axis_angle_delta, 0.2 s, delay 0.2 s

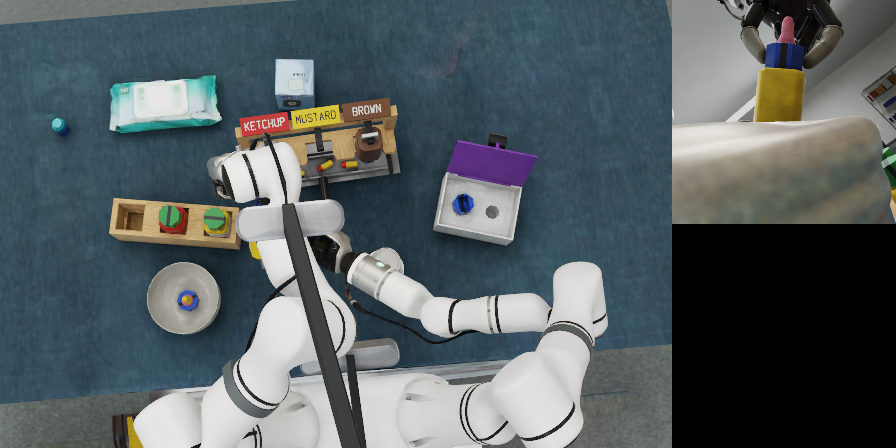R 302 111 215, 13 78 61, 78 30 -55, 66, tips -21 85 131, -32 145 146, -32 81 87, -42 81 67, -56 83 54. L 346 105 275, -56 -37 -74, 71 25 -66, 35, tips -3 93 121, 13 129 146, 18 80 84, 35 78 77, 50 82 63. Camera 63 27 1569, 18 -2 -98, -11 -99 0

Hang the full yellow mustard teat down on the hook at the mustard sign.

right position: 0.0 0.1 0.1; rotation: 0.15 -0.27 -0.95 0.2; gripper: 0.0; thumb: 0.2 0.7 -0.7; index: -0.1 -1.1 0.0
left position: 0.1 0.0 0.0; rotation: -0.02 -1.00 0.03 0.2; gripper: 0.0; thumb: 0.0 0.0 0.1; index: 0.0 0.0 0.0
